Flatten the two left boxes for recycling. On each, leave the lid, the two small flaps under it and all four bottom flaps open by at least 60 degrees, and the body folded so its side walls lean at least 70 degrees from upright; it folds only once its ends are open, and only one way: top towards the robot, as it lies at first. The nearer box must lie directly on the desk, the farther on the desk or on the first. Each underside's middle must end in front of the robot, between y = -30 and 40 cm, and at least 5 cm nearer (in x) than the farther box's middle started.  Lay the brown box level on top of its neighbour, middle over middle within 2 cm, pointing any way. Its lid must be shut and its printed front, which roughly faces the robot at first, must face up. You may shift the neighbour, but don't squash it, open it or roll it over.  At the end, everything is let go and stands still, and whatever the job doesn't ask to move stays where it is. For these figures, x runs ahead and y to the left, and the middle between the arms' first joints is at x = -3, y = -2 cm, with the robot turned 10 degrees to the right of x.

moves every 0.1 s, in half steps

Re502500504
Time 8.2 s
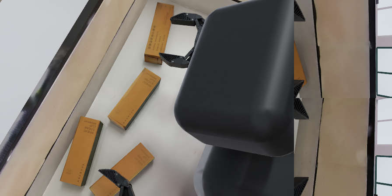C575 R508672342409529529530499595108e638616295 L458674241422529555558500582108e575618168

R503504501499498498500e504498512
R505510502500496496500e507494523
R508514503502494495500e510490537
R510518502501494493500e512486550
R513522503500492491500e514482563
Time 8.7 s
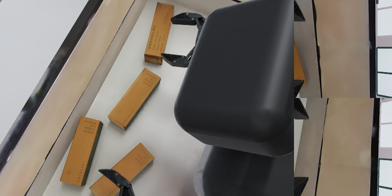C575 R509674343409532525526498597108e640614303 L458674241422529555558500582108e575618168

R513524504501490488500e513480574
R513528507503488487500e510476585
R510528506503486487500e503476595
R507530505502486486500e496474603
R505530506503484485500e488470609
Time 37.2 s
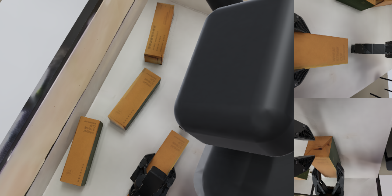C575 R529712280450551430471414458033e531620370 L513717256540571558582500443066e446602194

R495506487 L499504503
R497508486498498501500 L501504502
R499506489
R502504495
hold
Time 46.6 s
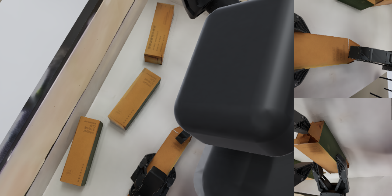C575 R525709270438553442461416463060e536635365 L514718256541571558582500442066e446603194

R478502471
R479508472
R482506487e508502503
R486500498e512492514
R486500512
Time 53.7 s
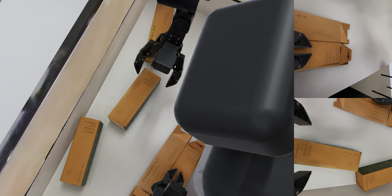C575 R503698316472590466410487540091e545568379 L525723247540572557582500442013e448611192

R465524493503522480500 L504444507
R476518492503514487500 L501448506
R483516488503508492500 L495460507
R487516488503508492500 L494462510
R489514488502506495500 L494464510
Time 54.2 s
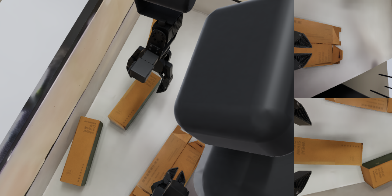C575 R498702314479594472415497552091e533571375 L524713247540571557582500442013e447602191

R491512491502506495500 L496470509
R495512494502506495500 L495476507
R492508493 L497478508
R495508494501504497500 L499480507
R495508496503504496500 L499480507
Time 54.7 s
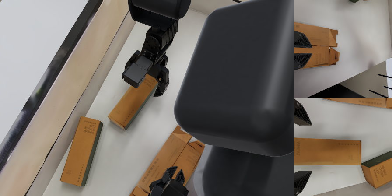C575 R496704312481595474417499556091e529573373 L523708248540571557582500442013e446597190

R494508496503504496500 L498480505
R495506496 L498482505
R497504499 L501488506
L503492505
L503494505
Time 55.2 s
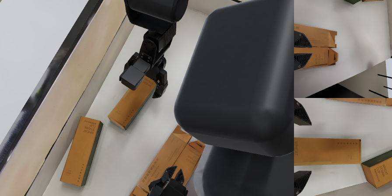C575 R495705312482595475418500557091e526573372 L523705248540572557582500442013e446594190

L503494505
L503494505
L503494505
L502496504
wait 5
R481500476499502498500 L482488496503494501500
R465500453 L464476491505488502500
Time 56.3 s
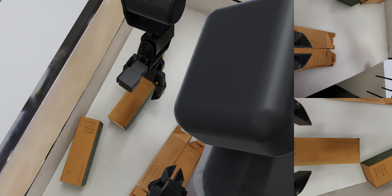C575 R493706309483595475419501559091e524574370 L521703249539570560583501444013e447592189

R472522463 L453476488503486501500
R493548486 L451478487501486502500
R504556500 L449482488499486503500
R506550499 L447484489499488503500
R504536498500500500488 L446486491497488504500
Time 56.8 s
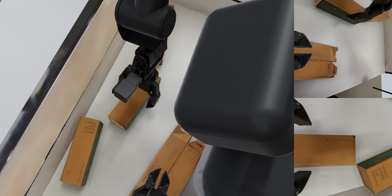C575 R490715306482595475419500558090e518582367 L509697247531570565589503455013e450582183

R504526498500500500488 L445488490495488503500
R502514499500500500469 L448488491495490503540
R502506499500500500474 L446490491495492503540
R502500499498500501482 L444492492494492501540
R500500500498500501492 L443494493492492502540
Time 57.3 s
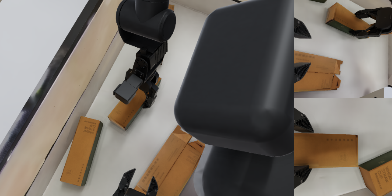C575 R491718306482595475419500558066e517585366 L498694246526572564592501462052e451573183

R502492499499516498492 L444496495490492503533
R502484499499530498492 L445496494490494503521
R500482496498536501490 L446496496493494504509
R500486496498536501490 L445498497491494505500
R504492500498536501490 L445502497490494503500
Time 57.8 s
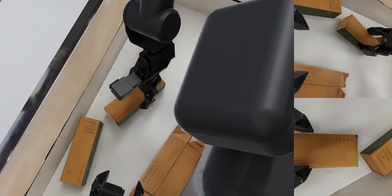C575 R490715307476595481438500578066e520587369 L483693245520578559595500468084e453564187

R504492503498536501490 L443502498490496503500
R506494508499538498490 L444504500490496503500
R505494511499538498490 L445504501491496505500
R506496512498538501490 L446508500491496505500
R507498514498538501490 L446510500491496505500
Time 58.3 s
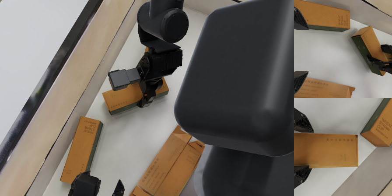C575 R491714310471595491468499595066e525591374 L470694245516583553596500472084e453560192

R510498515497538499490 L445512501492496506500
R508498516497536499490 L445512503492498506500
R509500518498536501490 L449516501492498506500
R510500520500538500490 L450520503493498508500
R513500520499538498490 L453524501495498507500
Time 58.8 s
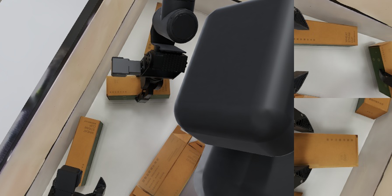C575 R493714316469595500498499600066e531597377 L458697246510587549597504475084e452560196

R510500520497538499490e534532514 L454524503496500509500
R510502524498538501490e534534514 L454530503497500513500
R512504523498538501490 L456532507500500513500
R512506523499538498490 L479522502501500506500
R513506525499538498490 L495510498
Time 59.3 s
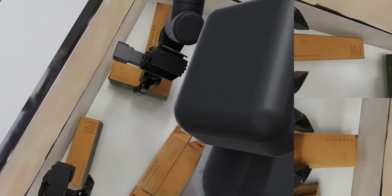C575 R495714322471595510532500595066e538604379 L447703248502588548596512475084e450565197

R513512529498534501490 L501504497
R515520533498532501490
R509520522500518500490
R504514507
R500506500500500500517
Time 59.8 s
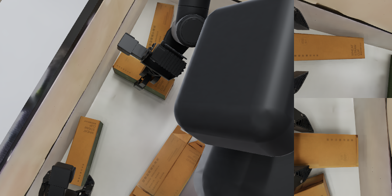C575 R497718328474595515550500587066e541608380 L448703247502588548596512475084e450565197

R500502500500500500517
R500502500500500500514
R499500498500500500506
hold
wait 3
R500484500
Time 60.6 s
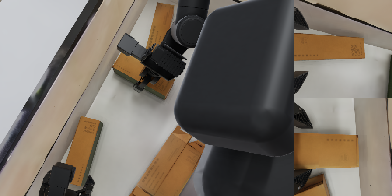C575 R498718328474595515550500587081e541608380 L448704247502588548596512475084e450565197

R502466499
R501458497
R499462498
R502470499
R500474500
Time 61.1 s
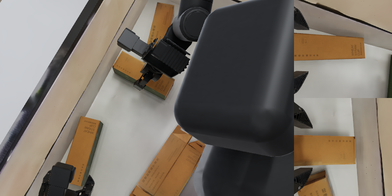C575 R498710327474595515550500586081e543605382 L448704247502588548596512475084e450565197

R502478499
R499482498
R500484500
R500484500
R500482500
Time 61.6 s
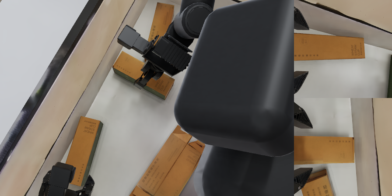C575 R499706327474595515550500586081e545603382 L448704247502588548596512475084e450565197

R499488498
R498494501
hold
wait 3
R500500491503494505500 L490526507
R499500485505488509500 L483552515500498500500
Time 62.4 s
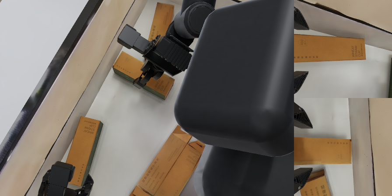C575 R498704327471594516549500587081e545602383 L447705248502588548596512475084e449567198

R507502478505484509500 L489564514
R506502481505484509500 L500562509
R506504481504484507500 L504546503
R504504482504484507500 L504530500
R506502481504484507500 L510514497495500487493
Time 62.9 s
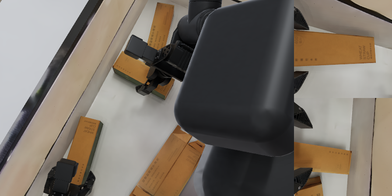C575 R497704322461591515536500593081e543604382 L445717250501588548596512476084e445579200

R507502483501482506500 L516504496494500474493
R507502483501482506500 L507498501496500484473
R502500486501482506500e493494499 L501498502500500496476
R503500483501482506500 L504500500500500500482
R499498485502482508500 L502500499500500500490
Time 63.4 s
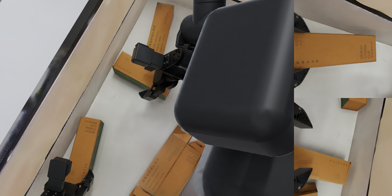C575 R498704318452587509519501598081e542604381 L447718249511588546597501476067e445579201

R501500484501482506500 L525488514499506498490
R502500486501482506500 L549476529499510498490
R500500491500488504500 L540478529500508500490
R501500493499490503500 L542486530501510502490
R499498489500486504500 L551492535500512500490
